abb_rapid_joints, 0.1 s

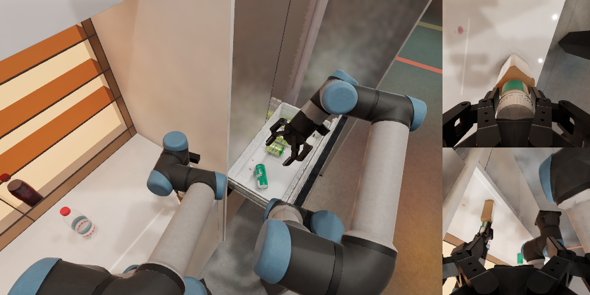R joints -227 -124 107 -41 -66 32, 239 -164 650, -5 63 -78, -100 -8 -1, 85. L joints -218 -101 127 -111 -90 6, 358 142 423, -6 6 -100, -69 -72 0, 42. Camera -126 198 1313, 55 -25 -79, -41 -91 0
T_ROB_R: MoveAbsJ [-226.6,-123.9,107.5,-41.3,-66.5,31.6], vmax, fine, tool0;
T_ROB_R: g_MoveTo 84.9;
T_ROB_L: MoveAbsJ [-217.7,-101.2,127.1,-111.0,-89.6,5.9], vmax, fine, tool0;
T_ROB_L: g_MoveTo 42.2;

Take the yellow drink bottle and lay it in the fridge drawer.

T_ROB_R: MoveAbsJ [-227.3,-124.2,107.1,-39.8,-66.3,31.7], vmax, fine, tool0;
T_ROB_L: g_MoveTo 2.3;
